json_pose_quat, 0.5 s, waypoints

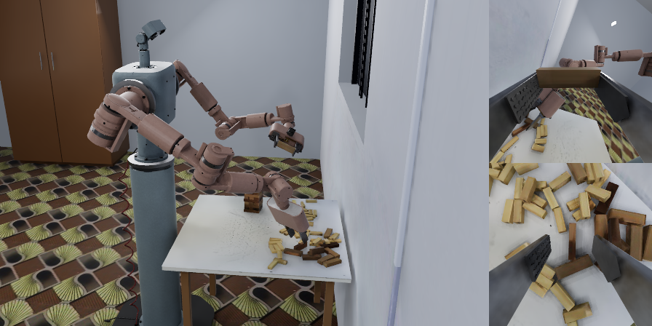R 598 -148 59, 31 39 -87, 77 -63 -1, 56. L 536 -14 366, -2 -100 -1, -90 2 43, 69. Camera 562 -1776 946, -10 93 -34, 99 10 0
{"right": {"position": [0.598, -0.148, 0.059], "rotation": [0.114, -0.874, -0.412, -0.230], "gripper": 0.056}, "left": {"position": [0.536, -0.014, 0.366], "rotation": [0.599, 0.594, -0.387, 0.371], "gripper": 0.069}}

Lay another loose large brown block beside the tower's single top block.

{"right": {"rotation": [0.115, -0.874, -0.411, -0.230]}, "left": {"position": [0.418, 0.027, 0.265], "rotation": [0.396, 0.617, -0.655, 0.183], "gripper": 0.058}}
